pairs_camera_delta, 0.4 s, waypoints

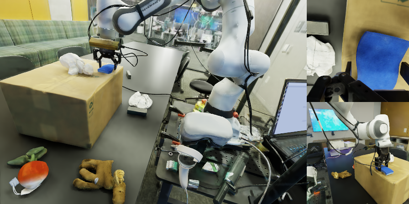R -257 -191 839, -16 78 60, -99 -14 -8, 78. Camera 566, 15 -86 -49

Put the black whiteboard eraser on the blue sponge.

position x=+10 y=-23 z=-18 rotation rx=+0.5 ry=-1.3 rz=-1.4 grip=+1
